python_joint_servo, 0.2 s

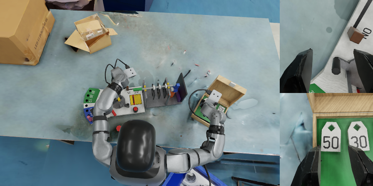R joints -28 -60 -5 11 103 59 -55, 318 -346 68, 50 -28 -82, -49 -87 -1, 36. L joints -97 28 -82 53 -24 59 -59, 400 128 70, 19 -2 -98, -81 -57 -15, 54. Camera -30 9 983, 38 1 -92, 8 -100 2
right.servo_j([-0.487, -1.044, -0.082, 0.194, 1.803, 1.025, -0.962])
right.gripper.move(0.036)
left.servo_j([-1.685, 0.483, -1.437, 0.933, -0.422, 1.037, -1.023])
left.gripper.move(0.054)

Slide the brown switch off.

left.servo_j([-1.717, 0.484, -1.447, 0.949, -0.404, 1.039, -1.024])
left.gripper.move(0.057)
